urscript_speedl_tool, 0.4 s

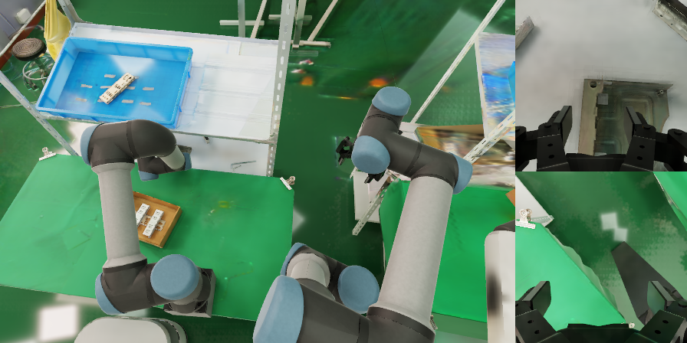R 311 754 458, 1 100 -2, 71 -3 -71, 85. L -425 1242 881, 14 83 53, 98 -5 -17, 47. Camera 1311, 2 86 51, 100 -3 0

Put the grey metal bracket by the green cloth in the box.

speedl(in_tool([0.000, 0.000, 0.000, 0.00, 0.00, 0.00]), a=5) # right
rq_move(0) # right
speedl(in_tool([-0.019, -0.011, 0.046, 0.04, -0.07, 0.06]), a=5) # left
rq_move(113) # left
